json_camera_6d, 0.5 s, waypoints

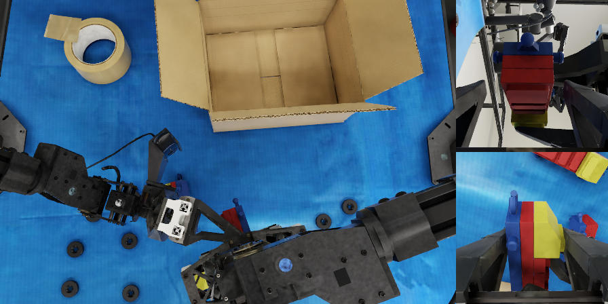R 23 146 505, -1 21 98, -94 34 -8, 38. L 7 116 520, 97 25 -4, 2 -23 -97, 56. Camera 681, 2 -21 -98
{"right": {"position": [0.023, 0.146, 0.505], "rotation": [0.349, 0.916, -0.195, -0.937, 0.339, -0.084], "gripper": 0.038}, "left": {"position": [0.007, 0.116, 0.520], "rotation": [0.253, -0.941, 0.223, 0.021, -0.226, -0.974], "gripper": 0.056}}

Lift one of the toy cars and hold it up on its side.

{"right": {"position": [0.023, 0.144, 0.498], "rotation": [0.352, 0.916, -0.192, -0.936, 0.337, -0.103], "gripper": 0.024}, "left": {"position": [0.009, 0.113, 0.514], "rotation": [0.249, -0.942, 0.224, 0.010, -0.229, -0.973], "gripper": 0.020}}
